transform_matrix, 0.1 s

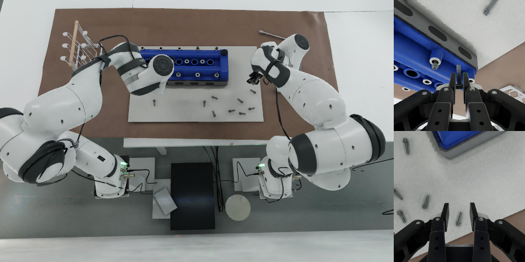R 403 -283 107, 9 33 -94, 90 -43 -7, 34. L 378 186 161, 37 29 -88, -66 75 -3, 12. Camera -181 -22 1149, 29 0 -96, 0 -100 0
right matrix: 0.427 0.900 0.088 0.403 0.840 -0.431 0.330 -0.283 0.335 -0.067 -0.940 0.107; gripper: 0.034
left matrix: -0.655 -0.656 0.375 0.378 -0.590 0.754 0.290 0.186 -0.472 -0.031 -0.881 0.161; gripper: 0.012

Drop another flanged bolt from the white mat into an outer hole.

right matrix: 0.540 0.830 0.139 0.386 0.791 -0.557 0.252 -0.308 0.287 -0.026 -0.958 0.083; gripper: 0.033
left matrix: -0.585 -0.641 0.497 0.396 -0.511 0.767 0.387 0.214 -0.629 -0.027 -0.777 0.174; gripper: 0.000
